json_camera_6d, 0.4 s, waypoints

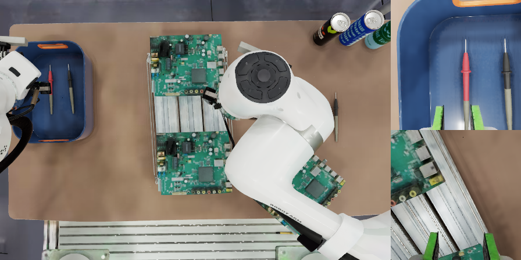R 83 -55 693, -1 3 100, 92 38 0, 45. L -430 -116 736, -18 -22 96, 98 -3 18, 25. Camera 846, 1 -4 -100
{"right": {"position": [0.083, -0.055, 0.693], "rotation": [0.381, -0.924, 0.029, 0.925, 0.381, -0.005], "gripper": 0.045}, "left": {"position": [-0.430, -0.116, 0.736], "rotation": [0.014, -0.975, -0.220, 0.983, -0.027, 0.183], "gripper": 0.025}}

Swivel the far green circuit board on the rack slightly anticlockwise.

{"right": {"position": [0.046, -0.108, 0.695], "rotation": [0.172, -0.985, 0.034, 0.985, 0.172, 0.005], "gripper": 0.045}, "left": {"position": [-0.430, -0.116, 0.736], "rotation": [0.014, -0.975, -0.220, 0.983, -0.027, 0.183], "gripper": 0.024}}
